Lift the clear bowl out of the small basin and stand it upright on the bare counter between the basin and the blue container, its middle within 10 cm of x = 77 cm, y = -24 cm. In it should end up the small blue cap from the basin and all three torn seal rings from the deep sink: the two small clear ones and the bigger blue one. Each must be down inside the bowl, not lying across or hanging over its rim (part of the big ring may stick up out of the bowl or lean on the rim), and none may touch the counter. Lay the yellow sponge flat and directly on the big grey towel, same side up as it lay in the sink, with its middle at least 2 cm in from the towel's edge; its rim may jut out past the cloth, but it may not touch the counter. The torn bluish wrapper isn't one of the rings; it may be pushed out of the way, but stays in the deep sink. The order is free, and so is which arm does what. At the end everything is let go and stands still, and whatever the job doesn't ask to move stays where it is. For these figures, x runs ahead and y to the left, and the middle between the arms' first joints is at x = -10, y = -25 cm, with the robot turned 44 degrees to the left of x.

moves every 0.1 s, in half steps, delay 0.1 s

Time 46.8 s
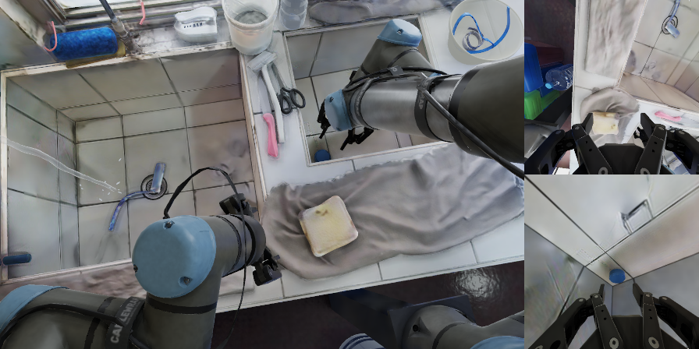C576 R546726326470587460587507451057 L503665264528595513457500590088

R483550472505498509500
R487540479
R489530484
R490530486
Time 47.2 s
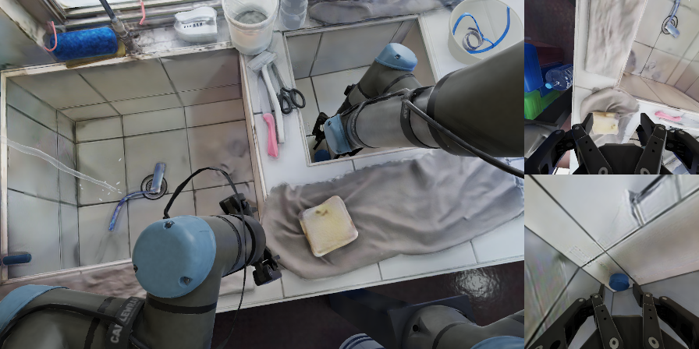C576 R543734322467586461587511452057 L503665264528595513457500590088

R493518492
R496508495
R499500498501500502460
R499500498501500502460
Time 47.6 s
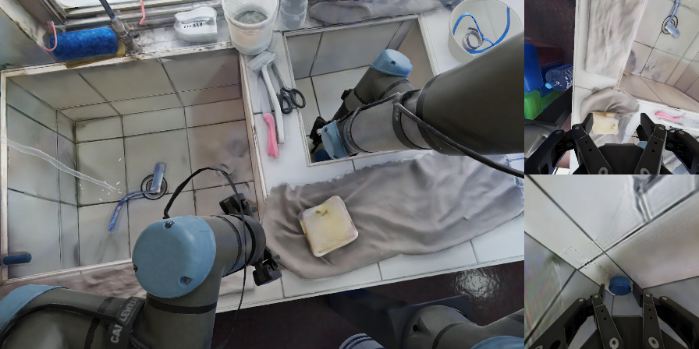C576 R542736321467586461587511452056 L503665264528595513457500590088

R500500500501500502460
R500500500500500500460
R506486507496500495460
R512472513492500488460
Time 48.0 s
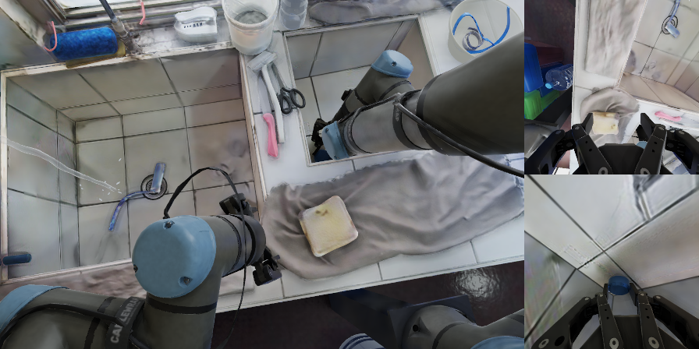C576 R543735320467586461587511452044 L503665264528595513457500590088

R516458520491500484490
R516458520491500484490
R510472514495500491490
R504488507
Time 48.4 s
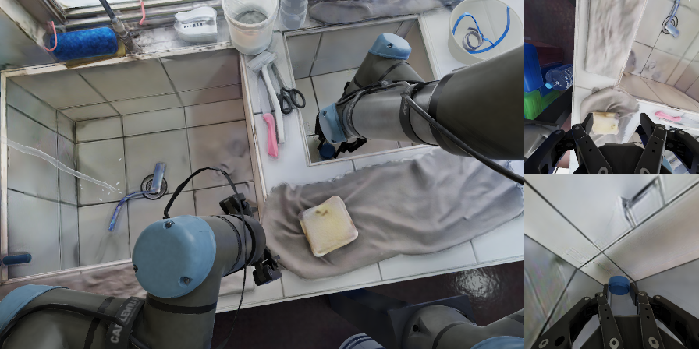C576 R546729324475586456587500451044 L503665264528595513457500590088

hold
hold
R522470510501500496490
R544440522500498494490
R573404537499496490490
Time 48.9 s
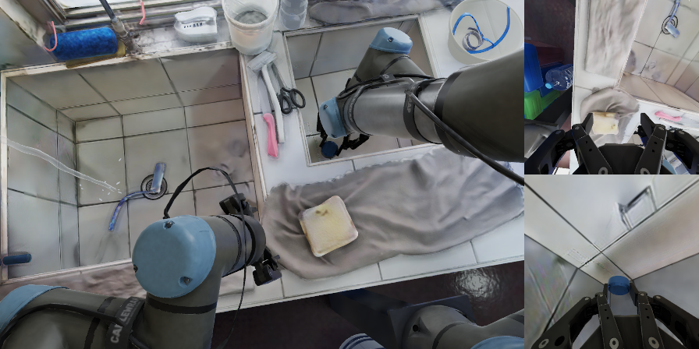C576 R549724325478587456587498451044 L503665264528595513457500590088

R585390541499494490490
R595380547499494490490
R595382547500494492490
R596386551498494494490
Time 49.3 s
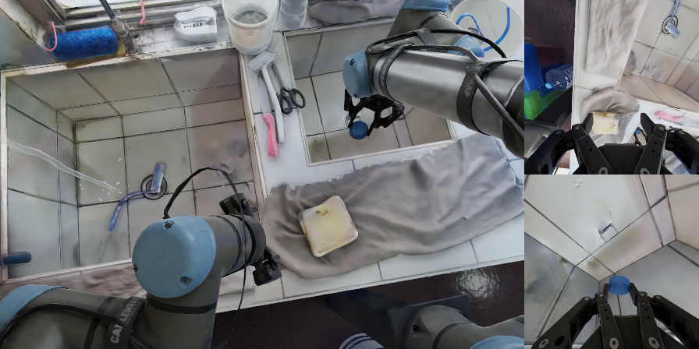C576 R566703333484588454589492455044 L503665264528595513457500590088

R599388552499494496490
R602390555499494496490
R604390555501494498490
R604394557
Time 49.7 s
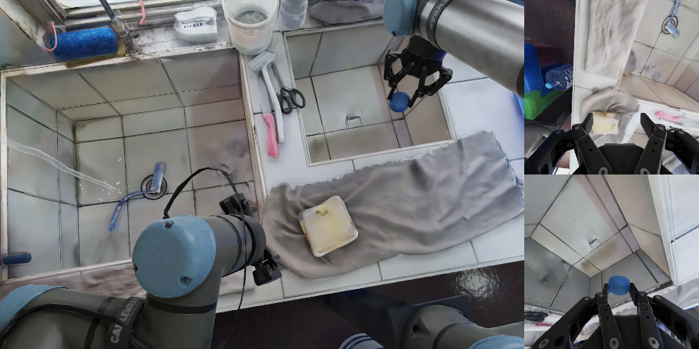C576 R584683342489588453590489458044 L503665264528595513457500590088

R604396557500496500490
R608404562501494502490
R611414565499490504490
R618440574501484510490
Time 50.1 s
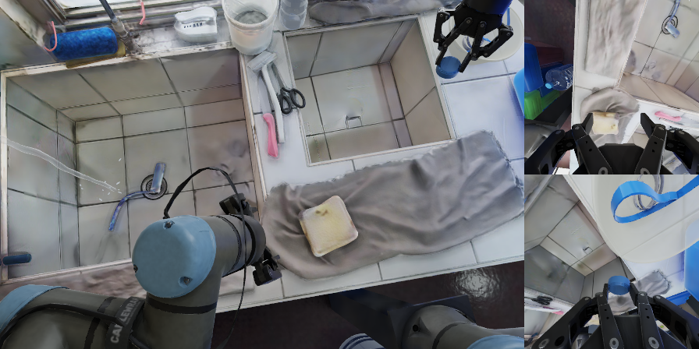C576 R604664354489588453592491462044 L503665264528595513457500590088

R618462582500478513490
R596490570500478515490
R571502556500482513490
R535508525500490508490
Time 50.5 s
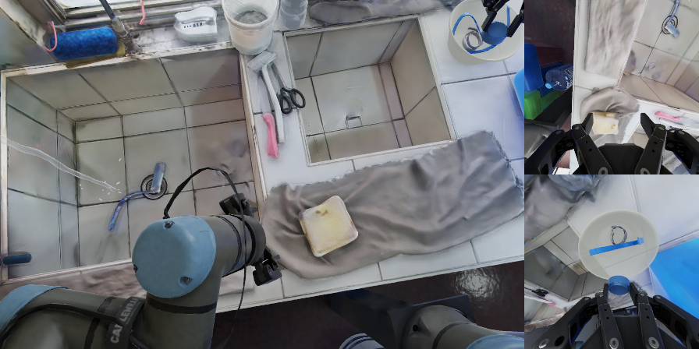C576 R622660366488587452596499473044 L503665264528595513457500590088

R516504512
hold
hold
hold
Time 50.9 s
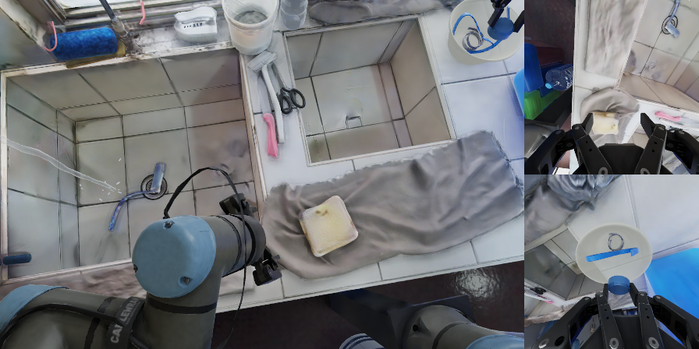C576 R624660368488587452597500475044 L503665264528595513457500590088

hold
R493526498511500501490
R484552496520500504490
R480570496522500504490
R484570501518500503490
R490562503509500502490
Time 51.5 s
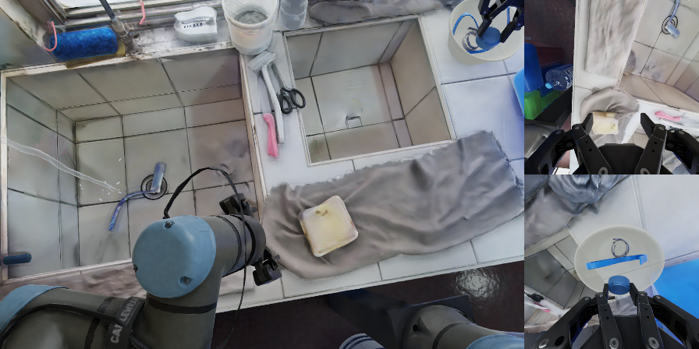C576 R621671368486592462597505476044 L503665264528595513457500590088

R493554504
R495540504
R496538501
R496520501
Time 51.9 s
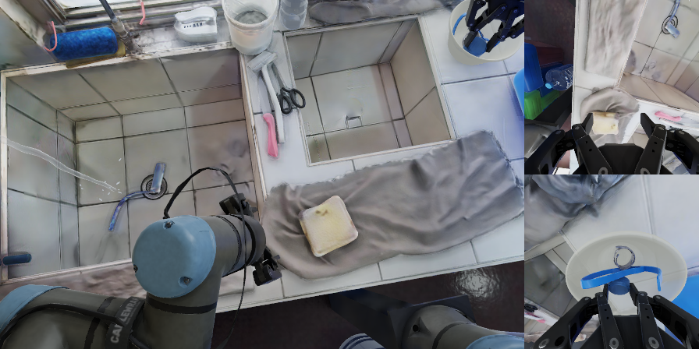C576 R621679368486592464597506476044 L503665264528595513457500590088

R498512501
R498504499
R498504499
hold
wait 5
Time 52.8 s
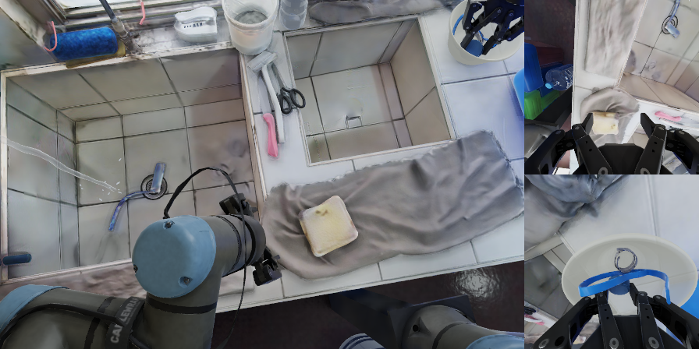C576 R620680368485592464597506476044 L503665264528595513457500590088

R500500500500500500514
R500500500500500500511
R500500500500500500511
R500500500500500500506
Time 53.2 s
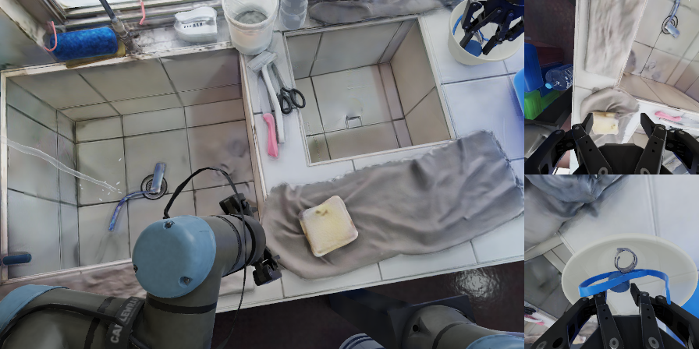C576 R620680368485592464597506476055 L503665264528595513457500590088

R499474498
R501450496
R502418493
R502404493
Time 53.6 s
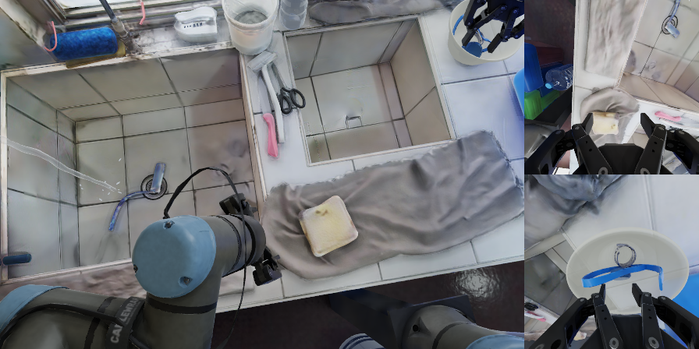C576 R620674367485592463597506476055 L503665264528595513457500590088

R503390495
R503384497
R504400501
R502418501
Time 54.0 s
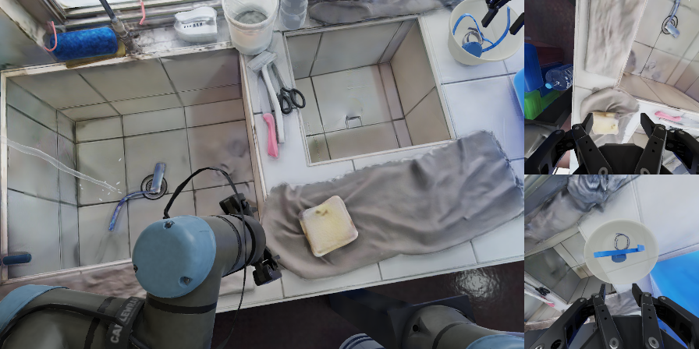C576 R620655366485592463597506476055 L503665264528595513457500590088

R502456501
R502478499
R502494499
R502494499
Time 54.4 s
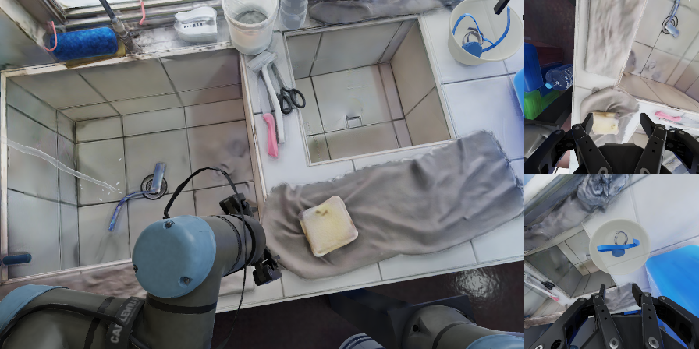C576 R621650366485592463597506476055 L503665264528595513457500590088

R502494501
R502494501
R502496501
hold
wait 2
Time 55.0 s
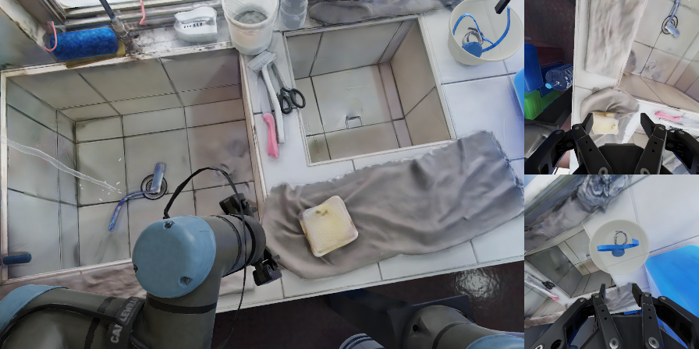C576 R621649366485592464597506476055 L503665264528595513457500590088

hold
hold
hold
hold
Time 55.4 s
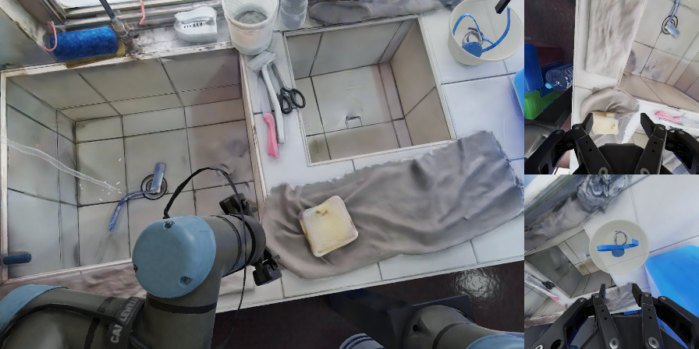C576 R621649366485592464597506476055 L503665264528595513457500590088

hold
hold
hold
hold
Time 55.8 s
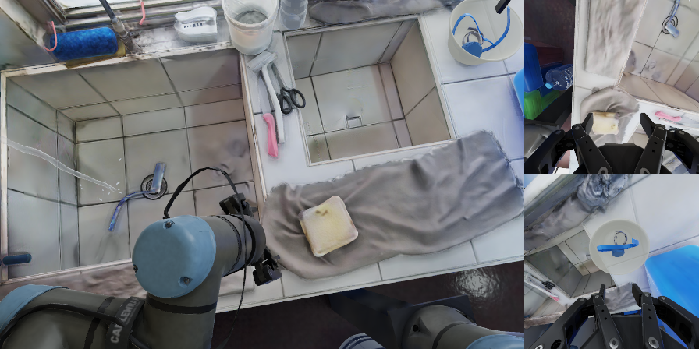C576 R621649367485592464597506476055 L503665264528595513457500590088

hold
hold
hold
hold
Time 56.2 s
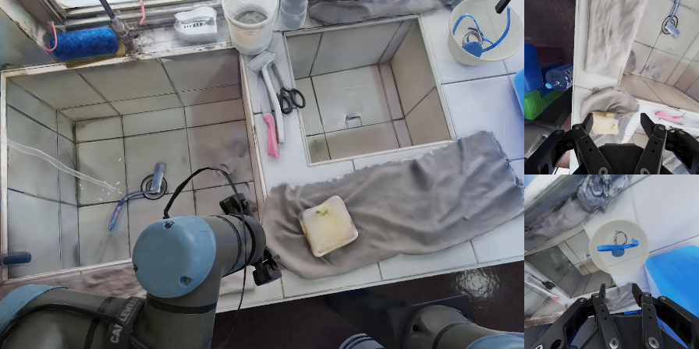C576 R621649367485592464597506476055 L503665264528595513457500590088

done
